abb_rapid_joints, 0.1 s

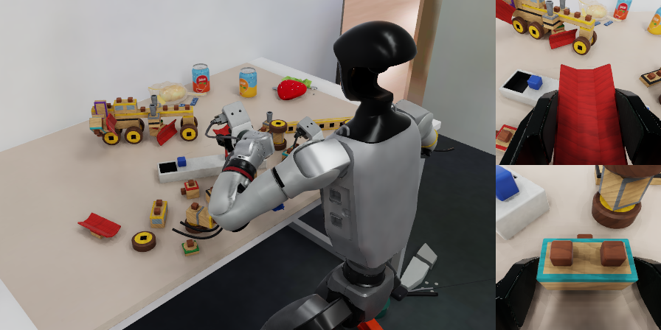R joints -19 -49 32 -23 61 26 -31, 325 -122 14, 84 21 -50, 24 -97 1, 78. L joints -40 51 -28 -37 -87 29 60, 348 86 145, 93 -18 -31, -15 -98 10, 44. Camera -525 738 754, 65 -54 -54, -64 -77 -1
T_ROB_R: MoveAbsJ [-18.5,-49.4,32.1,-22.5,60.8,25.8,-30.9], vmax, fine, tool0;
T_ROB_R: g_MoveTo 77.5;
T_ROB_L: MoveAbsJ [-39.7,51.0,-28.5,-37.3,-86.5,28.9,59.9], vmax, fine, tool0;
T_ROB_L: g_MoveTo 43.7;

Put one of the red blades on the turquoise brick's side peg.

T_ROB_R: MoveAbsJ [-18.6,-49.2,31.9,-22.6,61.4,26.1,-31.4], vmax, fine, tool0;
T_ROB_R: g_MoveTo 49.5;
T_ROB_L: g_MoveTo 30.2;
